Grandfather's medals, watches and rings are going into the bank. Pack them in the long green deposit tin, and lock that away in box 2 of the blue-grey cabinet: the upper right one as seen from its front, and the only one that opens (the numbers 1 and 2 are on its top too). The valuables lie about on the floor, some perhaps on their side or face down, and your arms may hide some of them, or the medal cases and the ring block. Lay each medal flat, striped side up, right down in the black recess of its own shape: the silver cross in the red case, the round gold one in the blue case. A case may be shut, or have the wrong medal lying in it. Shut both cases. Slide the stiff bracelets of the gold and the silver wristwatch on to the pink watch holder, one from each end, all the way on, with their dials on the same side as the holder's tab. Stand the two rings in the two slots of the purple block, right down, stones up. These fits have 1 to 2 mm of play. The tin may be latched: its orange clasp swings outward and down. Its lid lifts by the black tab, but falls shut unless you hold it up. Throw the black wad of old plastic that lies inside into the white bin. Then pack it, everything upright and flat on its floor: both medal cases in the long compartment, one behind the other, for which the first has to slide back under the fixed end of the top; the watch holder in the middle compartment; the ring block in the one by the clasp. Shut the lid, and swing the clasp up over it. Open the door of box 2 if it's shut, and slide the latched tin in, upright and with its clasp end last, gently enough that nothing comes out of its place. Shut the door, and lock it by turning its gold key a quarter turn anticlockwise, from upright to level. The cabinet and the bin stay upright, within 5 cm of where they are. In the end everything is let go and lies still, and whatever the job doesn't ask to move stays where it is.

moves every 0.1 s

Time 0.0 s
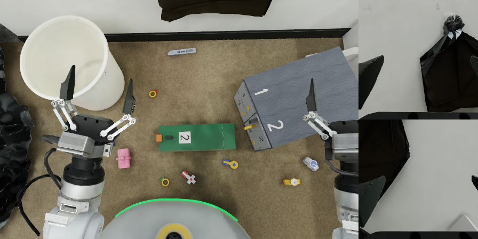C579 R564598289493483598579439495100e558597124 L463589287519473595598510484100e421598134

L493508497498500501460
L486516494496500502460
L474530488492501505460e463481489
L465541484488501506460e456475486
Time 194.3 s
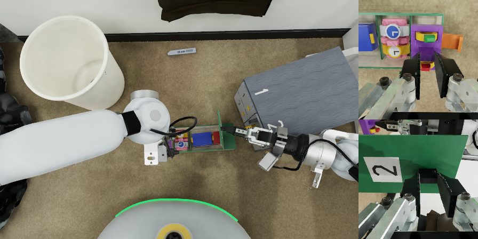C579 R516655276406513531486401499022e609581190 L469691267506600507400507495020e405566241

L499503499
L500511499
L499519499
L498522499
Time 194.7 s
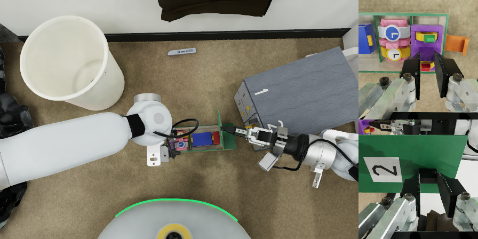C579 R516655276406513531486401499022e609581190 L470696267506600508400507495020e407568240

L497523499
L497520500
L497517499
L498513500
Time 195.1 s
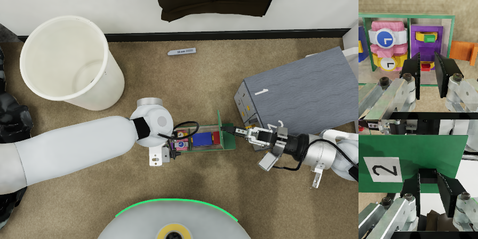C579 R516655276406513531486401499022e609581190 L470703267506600507400507494020e411571239

L498511500
L498506500
L498503499
hold
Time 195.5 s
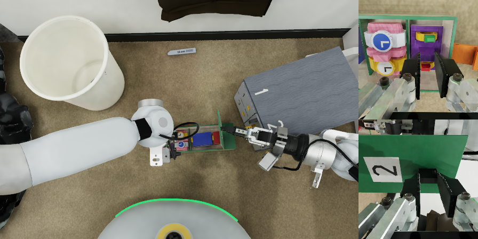C579 R516655276406513531486401499022e609581190 L469705267506600507400506495020e412572239

hold
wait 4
L500500501501500500514
L500500501501500500510
L500500499500500500507
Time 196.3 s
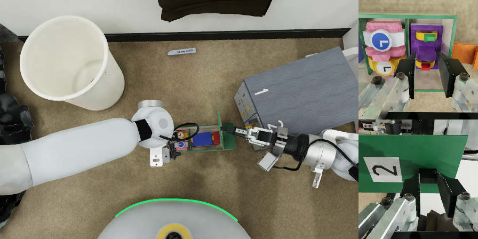C579 R516655276406513531486401499022e609581190 L469706267506599508400506495029e411572239

hold
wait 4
L499489500
L499477500
L501473504
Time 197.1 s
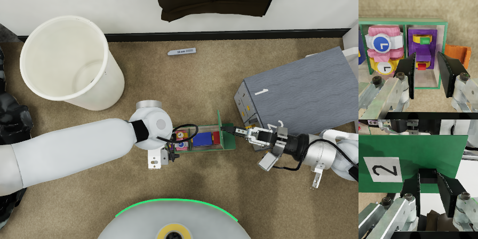C579 R516655276406513531486401499022e609581190 L468701265505600507400505495029e409570239

L504474506
L503484504
L502493504
L500498503
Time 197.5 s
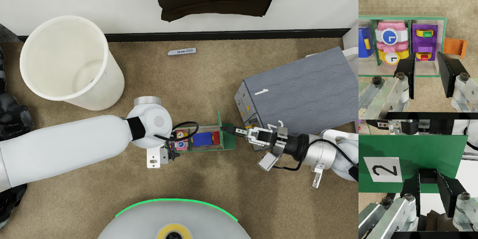C579 R516655276406513531486401499022e609581190 L469696266506600508400506495029e407568240

L500498503
L500498503
L500498503
L500499502
hold
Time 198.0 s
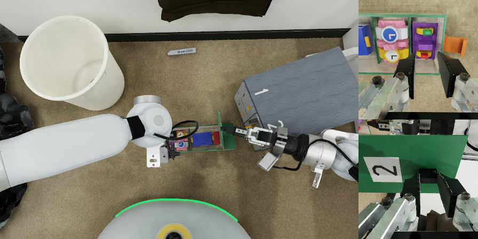C579 R516655276406513531486401499022e609581190 L469696267506600508400506495029e407568240

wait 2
L491496496500501499500
L483493491500503499500
L467488483501506500500
L460483475501508499500
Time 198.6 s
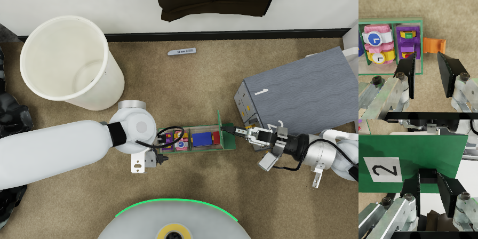C579 R516655276406513531486401499022e609581190 L460692263507599509400507500029e397562237

L451479470500509499500
L449477468500510499500
R492501499500501495490e507491503 L449475468500510499500
R484502499501501490490e511487502 L449475466499510500500e457471459
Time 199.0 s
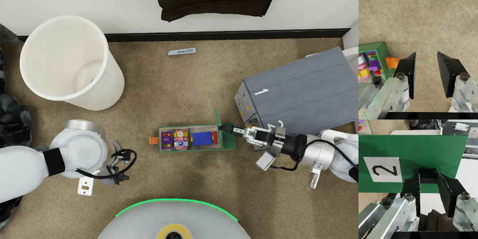C579 R514655276407517532482402499022e611580190 L437682253509599509401508514029e377550225

R471507495502499482490 L451475468499509500500e463472457
R463511494502499476490 L454476469498508500500
R459516493502499473490 L461480474498507501500
R460520493502499472490 L468483479499506501500
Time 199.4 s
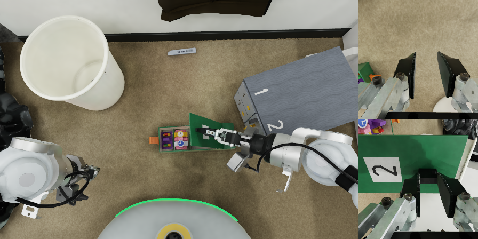C579 R498661276418548532449414498022e611578192 L418673244509599506403507525029e365539210

R461525494502499471490 L479488484499505500500
R463529494502499471490 L484492488499503500500
R467533494503499472490e456530520 L493496494
R468536494503499472490e446532521 L498499497
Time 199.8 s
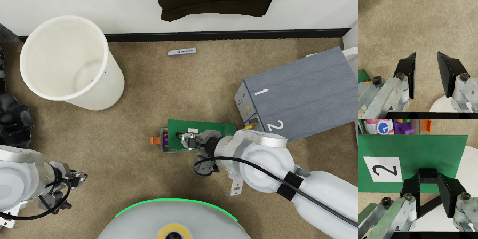C579 R485675275447578534417444497022e598587200 L412670241509599505404507528029e361534204

R472539495502500473490 L501500498
R474540495502499473490 Le502495507
R480536496501499477490 Le502494508
R485532497501499481490
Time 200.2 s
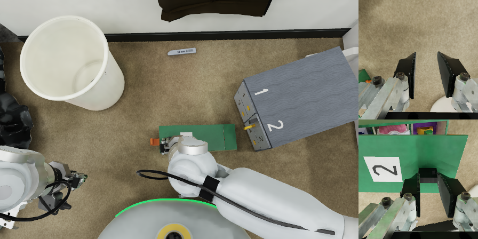C579 R477691274479591534402479496022e574596209 L412670240509600505405507529029e362533206

R492524500501500485490
R494519500501500489490
R496516500501500491490
R496514500501499492490
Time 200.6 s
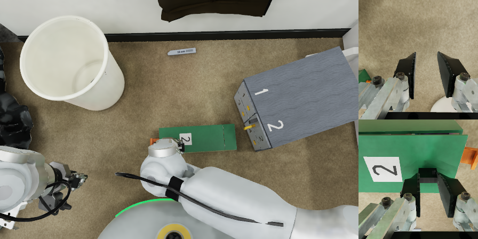C579 R475699274494593535400495496022e560598212 L412670240509600505404507529029e362533206

R497508500500499496490 Le502495507
R498502500 Le502496506
R498500501
R498500501
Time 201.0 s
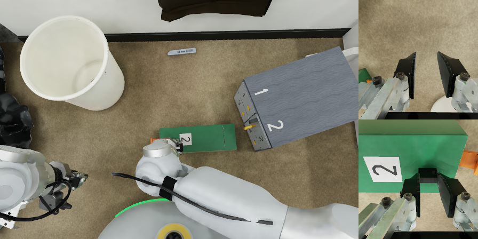C579 R475700274496594535400498496022e557598213 L412670240509599505405507529029e362532207

R498499500
R498499500
R498499501
R498499500
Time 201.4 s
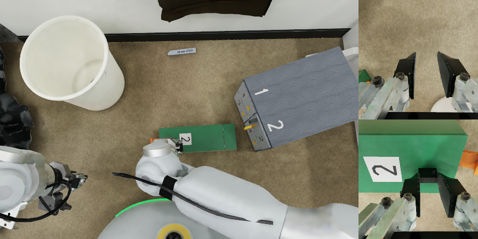C579 R475700274496594535400498495022e557598213 L412670240509600505405507529029e362532207

hold
hold
hold
R499500500500500500519 L506505506502505498471
R499500500500500500519 L512510511504510495471
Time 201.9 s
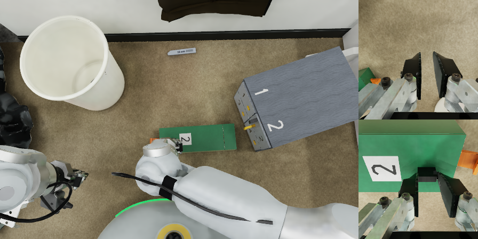C579 R475700274496594535400497495025e557598213 L413671241511599506406508532018e362532208

R500500500500500500515 L518519517507517492482
R503501501 L523526521510523490500
R503491499 L527530522510527489500
R503481497 L527532523510529489500
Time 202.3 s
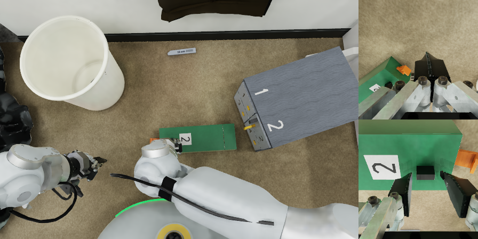C579 R474697273496594535400497495040e559598213 L427681254533593513428516567000e367537215

R505470494502498499500 L525532525511530489500
R508464492504496498500 L523532525510530490500
R528469487507490497500 L520532523510530491500
R546475483509484495500e560484498 L520532524510529491500
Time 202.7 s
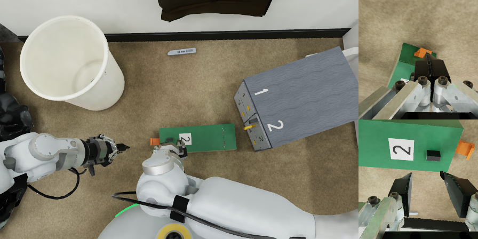C579 R478685270495591540401500488040e567597212 L440691264553585508463514592000e375545225

R564487479507483494500e569478494 L513530517508524493500
R564490479505484495500 L509527514507520495500
R568493480501487496500 L503522508505514497500
R567494480498488497500 L500517504503510498500
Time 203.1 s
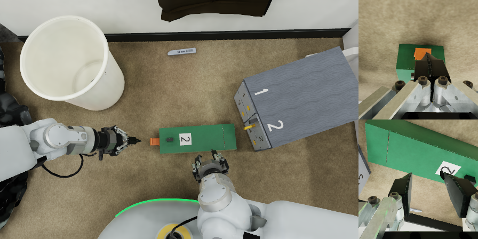C579 R507681259492589544407509464040e597584207 L448701272563577498496506600000e387556233

R569493484496491497500 L497510500501505500500
R569493484493494497500 L496506500e499505496
R569492486492496497500e546457477 L498503498e497503495
R570492487491498497500e540456476 L498501499
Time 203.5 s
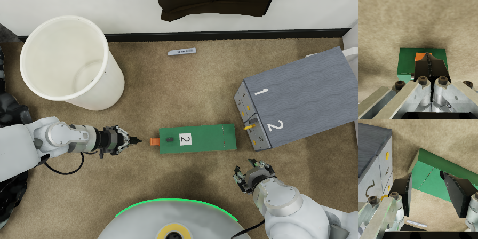C579 R533679251490594533411507454040e617566199 L449703272563578496499506600000e388558232

R570490487489501497500 L497501499
R570489488488502496500 L497501499
R568488490488504496500 L498501499
R566488490488506496500
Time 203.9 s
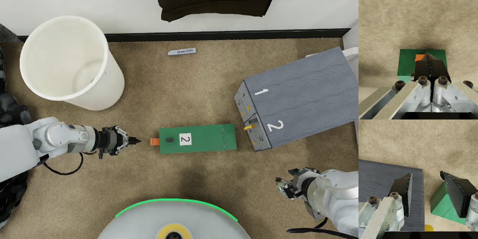C579 R559676242494599514410501456040e628550190 L448703272563578496499506600000e388558232

R558489493490506496500
R550491495491505496500
R534494497493504497500
R523496500496503498500e502486503
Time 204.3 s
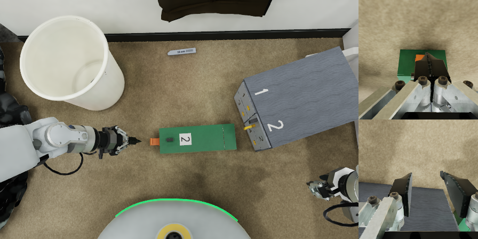C579 R576673239498600502408499462040e631542187 L448703272563578496499506600000e388559232

R511498499
R507499500
R502500499
R502500499
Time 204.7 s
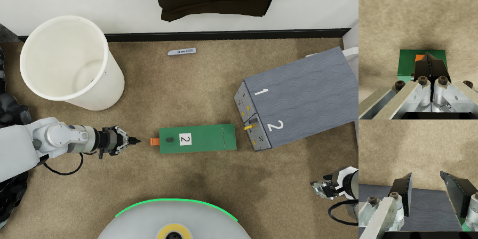C579 R578673239499600501407499462040e631540187 L448703272563578496499506600000e388559232

R502500499
R502500499
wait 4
L504509500
L508518500
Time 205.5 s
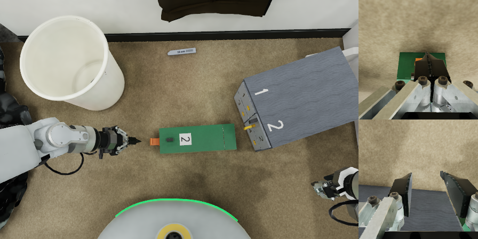C579 R578673239499600501407499462040e631540187 L448705272562578496499506600000e389560232

L513526499
L512530501
L512516501
L513501502
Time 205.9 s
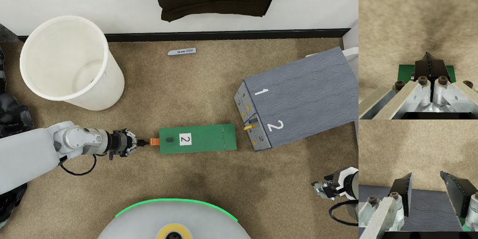C579 R578673239499600501407499462040e632540187 L453714271562578496499506600000e396567233

L513487504
L513478505
L513477504
L516478503
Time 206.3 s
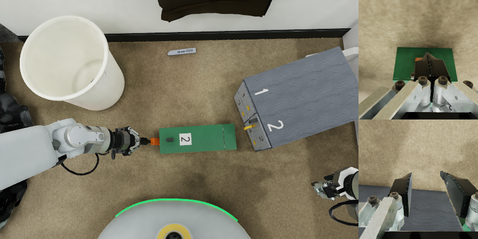C579 R578673239499600501407499462040e632540187 L457707271562578497498506600000e393563234

L517485502
L515490502
L511495502
L512497503
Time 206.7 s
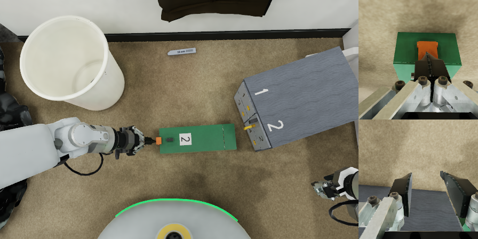C579 R578673239499600501407499462040e632540187 L461704271562578496498506600000e392560235

L504493502
L497488502
L488481502
L481478500
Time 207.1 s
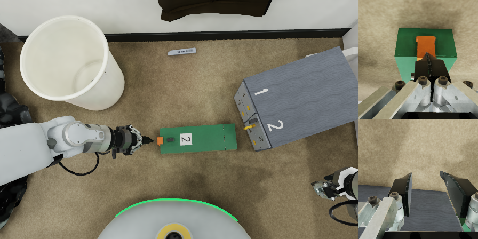C579 R578673239499600501407499462040e632540187 L458699272562578496498506600000e389557234

L483482500
L489486500e488491493
L497492500e494497495
L501496502
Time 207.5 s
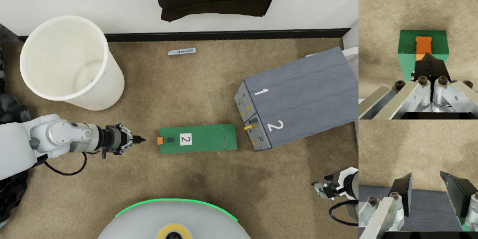C579 R578673239499600501407499462040e632540187 L454695272562578497498506600000e385553232

L503499500
L502499499
hold
hold
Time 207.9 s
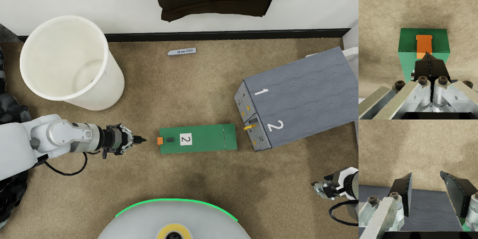C579 R578673239499600501407499462040e632540187 L454695271563578496499506600000e385553232

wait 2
L510495502500500499526
L520490504499499499526
L540480508499497499520
L554472511500496499505
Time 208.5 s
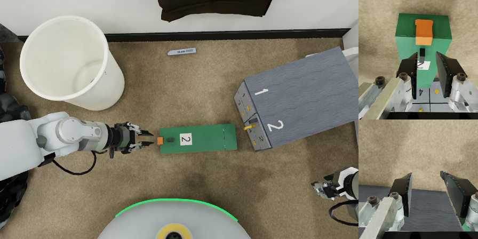C579 R578673239499600501407499462040e632540187 L463691273562578498495507600025e386552234

L565466511500496498500
L567464511500496499500
L568464510500496499500
L569464510500496499500e518504514
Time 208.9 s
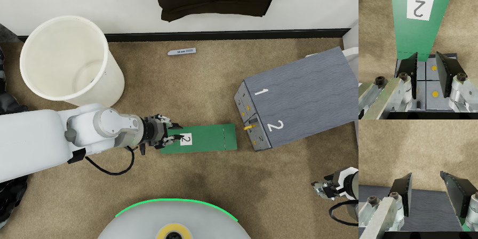C579 R578673239499600501407499462040e632540187 L488678276561579502487508599025e393551240

L567465510500496500500e522507515
L569466510500495500500
L568470507500496501500
L567471509500496501500
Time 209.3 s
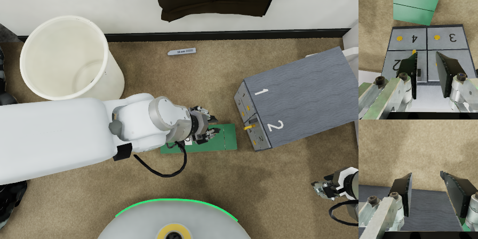C579 R578673239499600501407499462040e632540187 L514666278559581506480508598025e405554246

L559479509501496502500
L550488510501495502500
L534498506500496502500
L522505504500497502500e527499510
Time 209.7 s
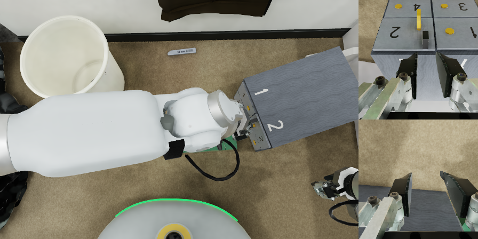C579 R578673239499600501407499462040e632540187 L533662279556582510474507596025e419557251

L509505503e515495507
L502502503
L498501503
L498501502
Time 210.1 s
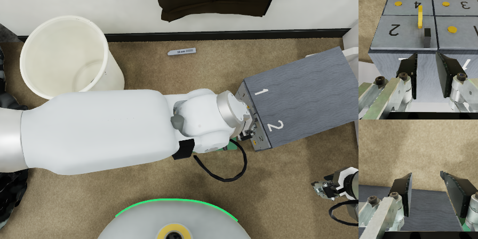C579 R578673239499600501407499462040e632540187 L534663280555583510473506596025e422557252

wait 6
L501506501
L502513502
L503521501
L504526499
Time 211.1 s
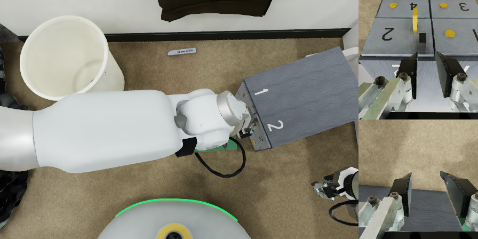C579 R578673239499600501407499462040e632540187 L535668282556582511473505596025e425558252

L504522499
L503517498
L502509498e506500501
L501504497e503498502
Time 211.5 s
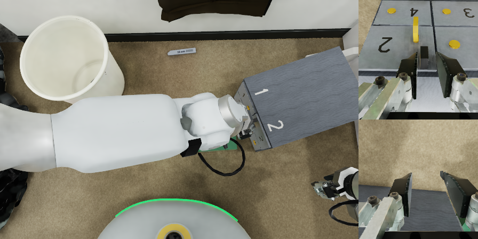C579 R578673239499600501407499462040e632540187 L536673282555583511473506596025e428561251

L500501498
hold
hold
L501500499500499500475
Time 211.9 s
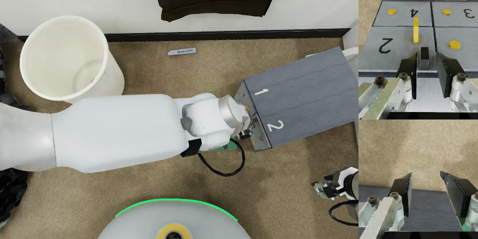C579 R578673239499600501407499462040e632540187 L536673282555583511473506596020e428560252

L501500499500499500475
L501500498500500500485
L500499501500500500492
L500500501500500500492
L500500501500500500492
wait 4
L497500499500495500492
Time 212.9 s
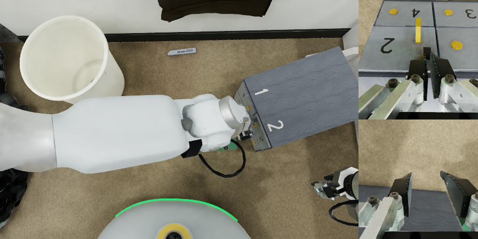C579 R578673239499600501407499462040e632540187 L536674281555583511471506596009e428561251

L494500497500490500492
L490499492500485499492
L488500490500481499492
L488500488500480499492
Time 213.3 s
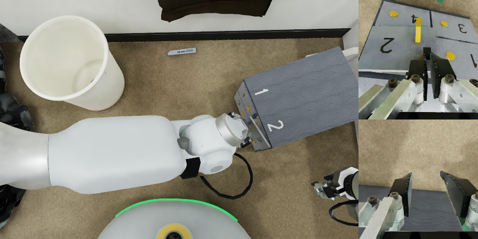C579 R578673239499600501407499462040e632540187 L531674277551583524450506587009e423568246

L489499487500480499492
L490500486500480499492e496521484
L491500486500479500492e500522483
L492500485500480500492
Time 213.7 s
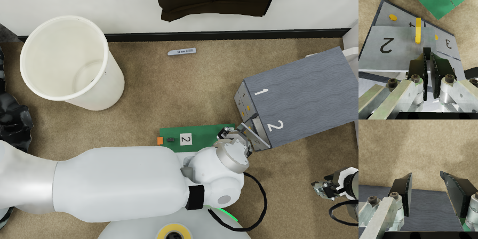C579 R578673239499600501407499462040e632540187 L527673271542583538427506568009e422577239

L493500485500480499492
L495500485499481499492
L496500485499481500492
L497500488500486500492
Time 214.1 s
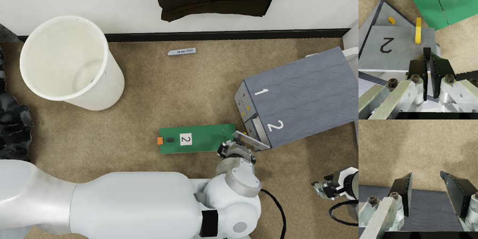C579 R578673239499600501407499462040e632540187 L525674264530583548412506546009e425585233

L499500492500491500492
L499500496500495500492
L499500498e500505494
Le498504495
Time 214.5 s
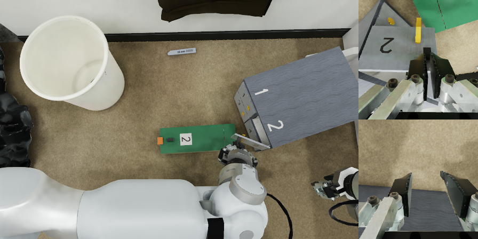C579 R578673239499600501407499462040e632540187 L524673263527582549409506541009e427588230

hold
hold
hold
L500500500500500500514
L500500500500500500512
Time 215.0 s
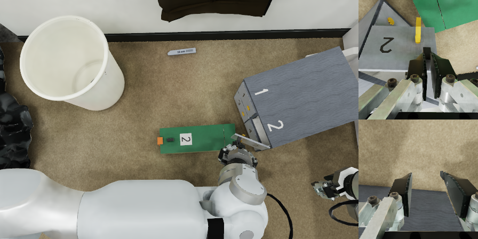C579 R578673239499600501407499462040e632540187 L524673263527582550409506540010e427588230

L500500499500500500509
hold
hold
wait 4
L499490497
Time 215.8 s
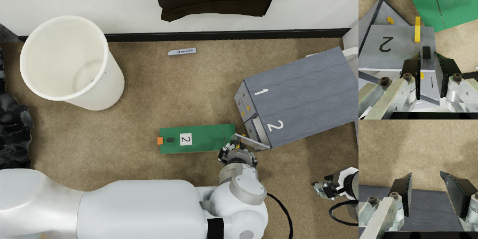C579 R578673239499600501407499462040e632540187 L524673263527582550409506540019e427589230

L498480494
L504479498496499494500
L508482504492497490500
L515488517485492485500
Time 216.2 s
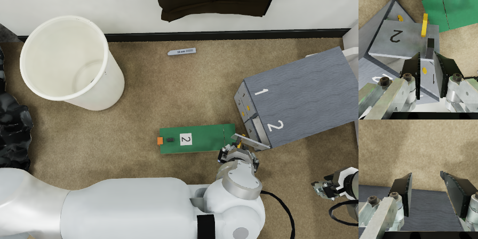C579 R578673239499600501407499462040e632540187 L526667260534585541409519536019e423587230

L526493524480489479500
L524498532480486482500
L519505529480486486500
L515513518488491491500
